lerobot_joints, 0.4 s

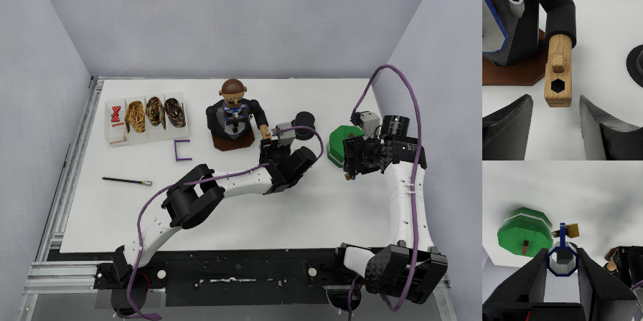R joints -13 67 65 -56 -16 -24, 264 -333 182, 55 15 -82, -26 96 0, 36. L joints -62 137 104 -4 -71 -35, 395 -107 91, 96 21 -20, 21 -98 -2, 48. Camera -170 17 962, 50 -3 -87, -2 -100 3
{"right_j1.pos": -13.3, "right_j2.pos": 67.0, "right_j3.pos": 64.5, "right_j4.pos": -55.9, "right_j5.pos": -16.1, "right_j6.pos": -24.0, "right_grip.pos": 39, "left_j1.pos": -62.1, "left_j2.pos": 136.8, "left_j3.pos": 103.8, "left_j4.pos": -4.4, "left_j5.pos": -70.6, "left_j6.pos": -35.3, "left_grip.pos": 52}

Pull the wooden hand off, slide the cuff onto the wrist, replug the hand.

{"right_j1.pos": -13.3, "right_j2.pos": 67.0, "right_j3.pos": 64.5, "right_j4.pos": -55.9, "right_j5.pos": -16.1, "right_j6.pos": -24.0, "right_grip.pos": 0, "left_j1.pos": -60.1, "left_j2.pos": 137.6, "left_j3.pos": 104.3, "left_j4.pos": -0.3, "left_j5.pos": -67.9, "left_j6.pos": -32.3, "left_grip.pos": 53}
